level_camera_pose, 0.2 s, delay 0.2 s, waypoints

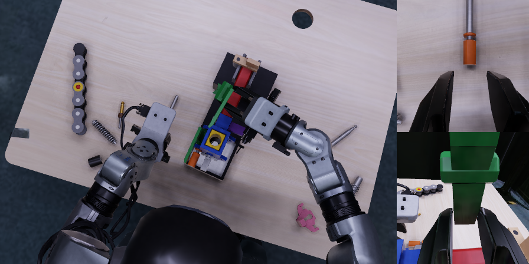R 48 830 208, -81 20 56, 52 -21 83, 20. L -83 1036 176, 16 87 47, 91 5 -41, 29. Camera 1082, 0 99 17, 100 0 0
R512707302419520556552479583020 L479759294516587547591505459029

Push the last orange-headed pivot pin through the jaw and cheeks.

R512707302419521555551479583000 L480764296516587547591505459030
